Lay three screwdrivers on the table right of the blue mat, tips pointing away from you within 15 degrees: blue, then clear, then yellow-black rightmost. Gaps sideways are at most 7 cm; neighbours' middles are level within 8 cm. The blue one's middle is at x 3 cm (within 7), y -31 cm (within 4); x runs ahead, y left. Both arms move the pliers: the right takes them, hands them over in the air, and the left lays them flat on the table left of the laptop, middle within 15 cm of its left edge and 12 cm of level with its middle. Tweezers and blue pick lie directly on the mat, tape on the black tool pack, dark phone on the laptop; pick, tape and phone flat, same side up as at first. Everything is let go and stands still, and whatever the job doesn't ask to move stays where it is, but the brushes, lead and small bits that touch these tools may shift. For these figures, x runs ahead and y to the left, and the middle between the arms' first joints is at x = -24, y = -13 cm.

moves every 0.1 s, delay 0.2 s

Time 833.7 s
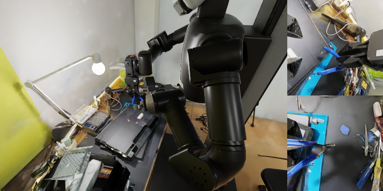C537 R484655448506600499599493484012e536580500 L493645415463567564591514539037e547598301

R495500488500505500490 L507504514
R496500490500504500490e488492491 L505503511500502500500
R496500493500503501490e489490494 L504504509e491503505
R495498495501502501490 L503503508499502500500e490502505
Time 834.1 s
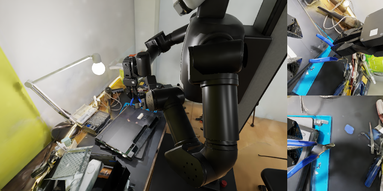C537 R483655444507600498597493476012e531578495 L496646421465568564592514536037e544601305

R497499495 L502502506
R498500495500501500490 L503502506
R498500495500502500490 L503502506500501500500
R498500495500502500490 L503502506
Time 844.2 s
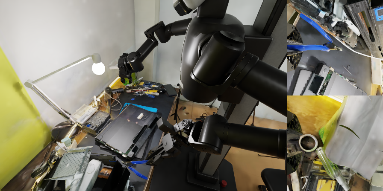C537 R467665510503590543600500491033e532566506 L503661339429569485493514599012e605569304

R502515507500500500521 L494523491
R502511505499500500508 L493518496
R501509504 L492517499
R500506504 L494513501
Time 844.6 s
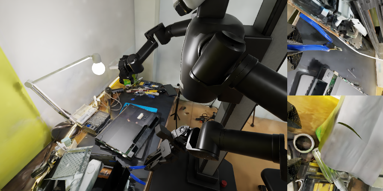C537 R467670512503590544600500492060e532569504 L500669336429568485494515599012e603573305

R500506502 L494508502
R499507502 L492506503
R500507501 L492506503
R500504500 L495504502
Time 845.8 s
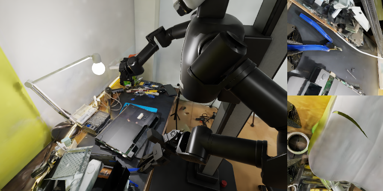C537 R468676516504590544600500492060e534573503 L492675337428568485493514599012e597582305

R499499498 L502501500
R499499498
hold
hold
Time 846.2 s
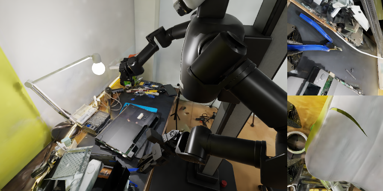C537 R468676516504590544600500492060e534573503 L492675337428568485493515599012e597582305

hold
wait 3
R500500500500500500460 L500500501501500500514
R500500500500500500460 L500500501501499500511
R500500500500500500460 L499500500500499500509
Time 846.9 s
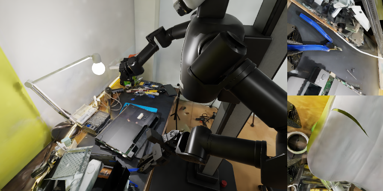C537 R468676516504590543600500492052e534573503 L493675337429569485493514599013e597582305

R500500500500500500460
R500500500500500500460
R500500500500500500460
hold
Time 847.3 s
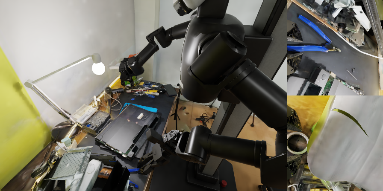C537 R468676516504590543600500492046e534573503 L492675337429569485493514599022e597581305

R500494497 L508492502
R501488495 L517484504
R501485495 L519475508
R502487496 L515472510
R501492498 L508479508
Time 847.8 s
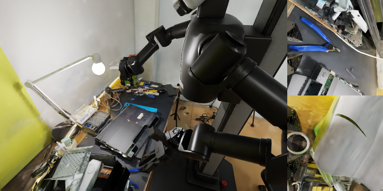C537 R468673514504590543600500492046e534572504 L496671338429569484492514599022e599579305

R501495499 L504484507
R502496500 L502484507
R502496499 L500484508
R501496500 L500487506
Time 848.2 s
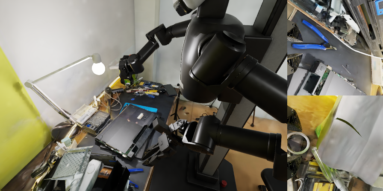C537 R468669512504590543600500492046e534570506 L499661341429569484492514599022e602574304

R501497501 L500490505
R501498501 L500492503
R502499501 L500494503
R502499501e497495500 L501495502
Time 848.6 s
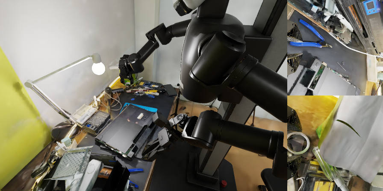C537 R468668512504590543600500492046e534569506 L498657343429569485492514599022e602573303

R501499501e496494500 L500495502
R500498501 L501495502
R500499499 L500494502
L500496502
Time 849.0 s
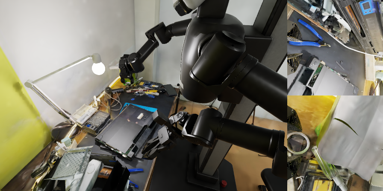C537 R468667512504590543600500491046e533568506 L498655344429569485492514599022e602572303

L500499501
hold
hold
hold
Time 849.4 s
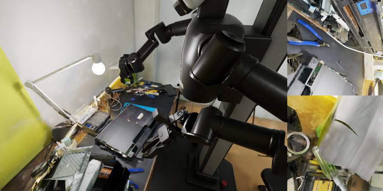C537 R469667512504590543600500492046e534566508 L498654345429569485492514599022e602572303

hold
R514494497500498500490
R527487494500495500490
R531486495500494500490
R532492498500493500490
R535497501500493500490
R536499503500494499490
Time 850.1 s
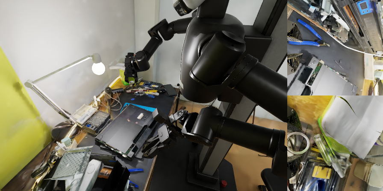C537 R478663510500590544600500498046e539564514 L498654345429569485492514599022e602572303

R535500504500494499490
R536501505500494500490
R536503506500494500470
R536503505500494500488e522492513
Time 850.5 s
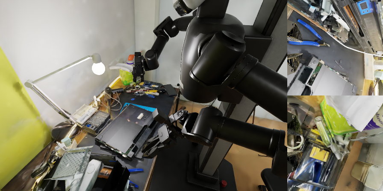C537 R494663511496590544600500508012e549561522 L499654345429569485492514599022e602572303

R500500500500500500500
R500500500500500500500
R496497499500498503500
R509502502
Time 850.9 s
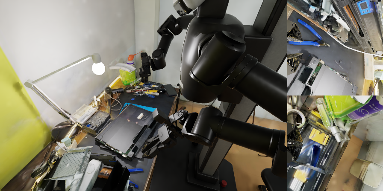C537 R498663511493590543599501512000e554559525 L499654345429569485492514599022e602572303

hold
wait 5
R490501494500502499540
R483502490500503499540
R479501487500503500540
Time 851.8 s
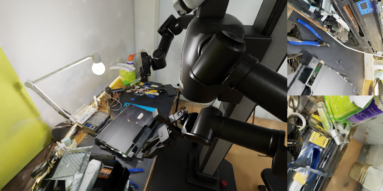C537 R500664512495590543599500511006e553559524 L498654345429569485492514599022e602572303

R489501493500502500535
R490501493500501500523
R491502494500502500513
R490501493500501500505
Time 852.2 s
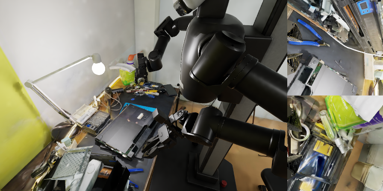C537 R494664509496590544600500509051e548561521 L498654345429569485492514599022e602572303

R493501495
R493501495500501500500e489497493
R494501495e488496493
R493499497
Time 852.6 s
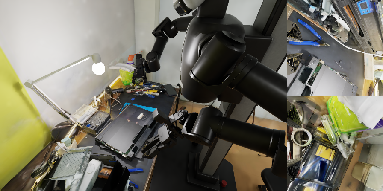C537 R491665506497590544600500507059e544562518 L498654345429569485492514599022e602572303

R495500498500501500500
R495500497
R496500496
R498500498
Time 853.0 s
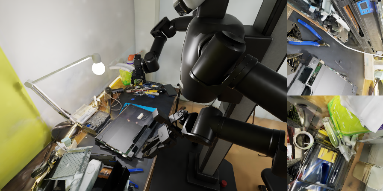C537 R489665506497590544600500506059e542561517 L498654345429569485492514599022e602572303

hold
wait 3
R499504501496506499500
R498509503492512500500
R496511507492513501500
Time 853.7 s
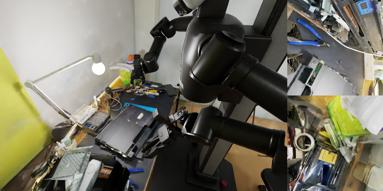C537 R489665505498590543600500504059e542562516 L498654345429569485492514599022e602572303

R498512507493511500500
R498508504496506500500
R499506504e508512500
R501507503e508512500
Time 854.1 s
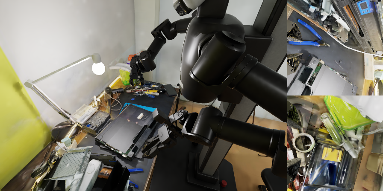C537 R487670507504594533599499489059e544566517 L498654345429569485492514599022e602572303

R503508504
R501506503
R499505503
R500506502
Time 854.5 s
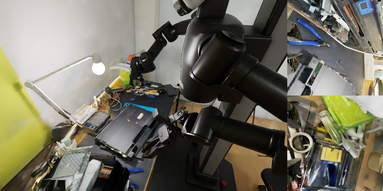C537 R488672507504594532599499489059e546568517 L498654345429569485492514599022e602572303

R500506502
R500504501
hold
Re503504500
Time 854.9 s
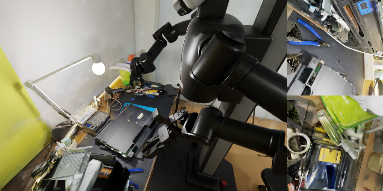C537 R488674509504594533599499488059e546569516 L498654345429569485492514599022e602572303

Re503504500
hold
hold
hold
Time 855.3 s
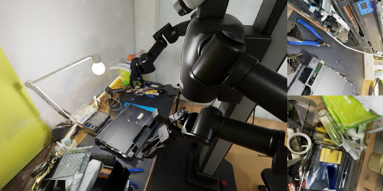C537 R488674508504595532599499489059e547570516 L498654345429569485492514599022e602572303

hold
hold
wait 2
R500500500500501500460
R500500500500500500460
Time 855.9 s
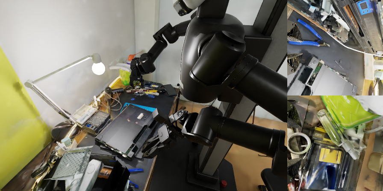C537 R488674508504594533599500489059e547570516 L498654345429569485492514599022e602572303

R500500500500500500460
R500500499500500500460
R500500499500500500460
R500500499500500500460
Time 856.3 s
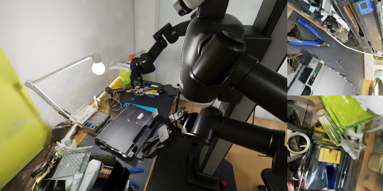C537 R488674509504594533599500488047e547570516 L498654345429569485492514599022e602572303

R502482492
R504465485
R499473489
R498491496
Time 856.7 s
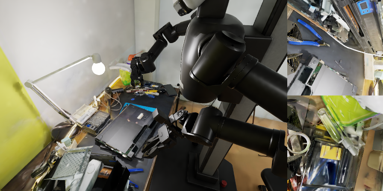C537 R489670507505594533599499487047e547569517 L498654345429569485492514599022e602572303

hold
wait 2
R515496501501496500490
R529492501503491500490
R535492501503490500490
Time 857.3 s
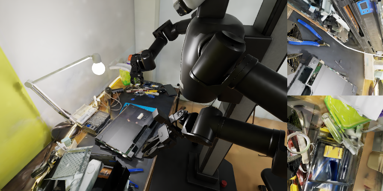C537 R490664505503594533600500490047e549566519 L499654345429569485492514599022e602572303

R534497504503490500490
R535501510503490500490
R535504511503490499490
R534505512503490499490
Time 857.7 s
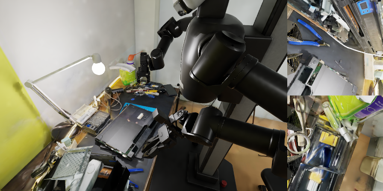C537 R503663507497592538600501505047e557562525 L499654345429569485492514599022e602572303

R533505512503490500490
R532505512502492500490
R521504507501495499490
R516505506501496499490
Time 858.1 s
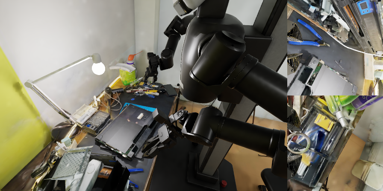C537 R516664512492591541598501518047e567560529 L499654345429569485492514599022e602572303

R513505506502495500490
R516507506502496500490
R513507504501497500490
R511505503500498499490
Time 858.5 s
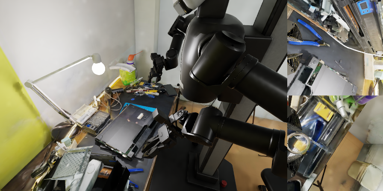C537 R521666515489590543597500524047e573559531 L499654345429569485492514599022e602572303

R506505501
R502506500
R500507500
R500507499
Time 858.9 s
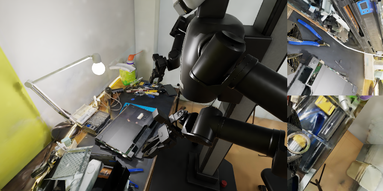C537 R524668515489590543597500526047e575559531 L499654345429569485492514599022e602572303

R499506499
R499506499
R499503499
R499501499
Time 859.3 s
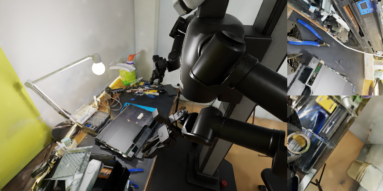C537 R524670515489590543597499526047e574560530 L499654345429569485492514599022e602572303

hold
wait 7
R500501499500499500516
R500501499500499500516
R500500499500500500514
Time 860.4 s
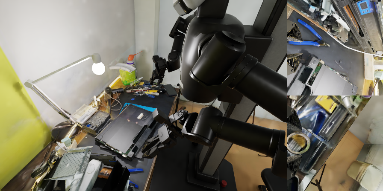C537 R524671516489590543597500526047e573560530 L499654345429569485492514599022e602572303

R500500500500500500506
hold
hold
hold
